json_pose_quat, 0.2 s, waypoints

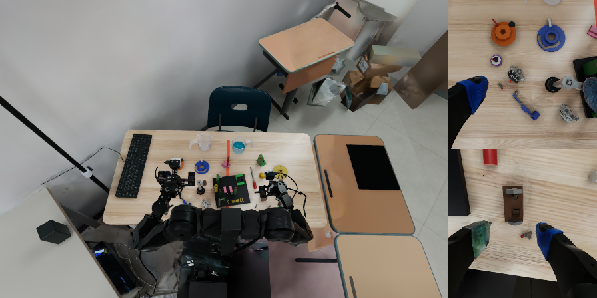R 250 -206 96, 24 6 -97, 17 -99 -2, 44. L 269 231 260, 67 -1 -74, -1 -100 0, 92. Camera -172 31 1268, 50 0 -87, 3 -100 2
{"right": {"position": [0.250, -0.206, 0.096], "rotation": [0.022, -0.989, -0.081, -0.121], "gripper": 0.044}, "left": {"position": [0.269, 0.231, 0.260], "rotation": [0.004, 0.933, -0.004, 0.359], "gripper": 0.092}}

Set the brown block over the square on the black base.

{"right": {"position": [0.249, -0.202, 0.086], "rotation": [0.026, -0.990, -0.090, -0.107]}}
